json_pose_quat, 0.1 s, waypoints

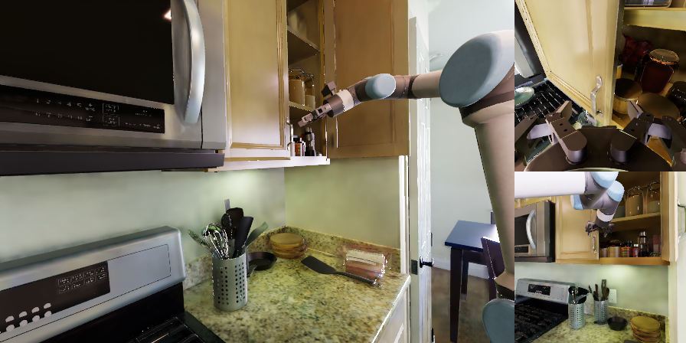R 667 -140 645, 67 61 -42, 67 -74 0, 85. Camera 183 622 493, 69 -72 -4, -72 -69 -4
{"arm": {"position": [0.667, -0.140, 0.645], "rotation": [0.193, -0.786, -0.303, -0.502], "gripper": 0.085}}

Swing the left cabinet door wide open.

{"arm": {"position": [0.714, -0.093, 0.646], "rotation": [0.207, -0.778, -0.325, -0.497]}}
